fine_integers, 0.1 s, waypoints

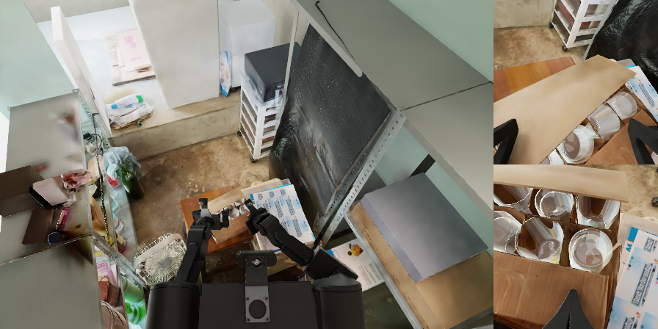R 413 -7 78, 53 41 -74, 61 -79 0, 0. L 423 130 127, 78 -31 -55, -17 -94 30, 98. Camera -110 39 1289, 55 -3 -84, -3 -100 2
41302,-654,7837,-25859,-8886,-9956,0,42349,13033,12728,24918,-193,12570,9790

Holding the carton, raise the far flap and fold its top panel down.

41076,-850,6858,-26180,-8948,-9485,0,39960,10612,11364,24712,-215,12319,9762
